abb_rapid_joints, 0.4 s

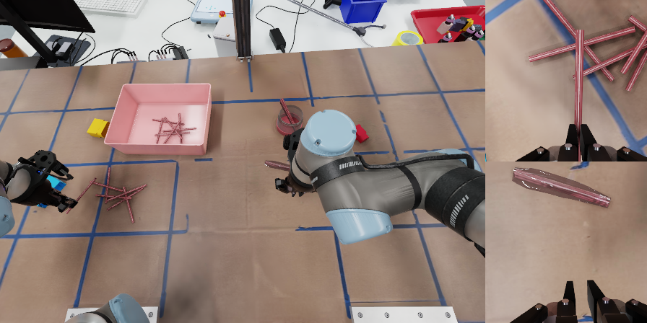R joints 104 -84 124 -130 -90 14, 401 -137 87, 0 0 -100, 0 -100 0, 15. L joints -51 -93 -131 -45 90 73, 395 527 64, 0 -1 -100, -55 -84 1, 5. Camera 221 -17 704, 41 4 -91, -2 -100 -5
T_ROB_R: MoveAbsJ [104.1,-84.1,123.7,-130.2,-90.4,13.9], vmax, fine, tool0;
T_ROB_R: g_MoveTo 15.0;
T_ROB_L: MoveAbsJ [-50.5,-93.2,-131.4,-45.4,89.8,72.8], vmax, fine, tool0;
T_ROB_L: g_MoveTo 5.3;

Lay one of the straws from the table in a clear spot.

T_ROB_R: g_MoveTo 15.5;
T_ROB_L: MoveAbsJ [-53.9,-91.3,-133.5,-45.0,90.2,67.2], vmax, fine, tool0;
T_ROB_L: g_MoveTo 0.4;
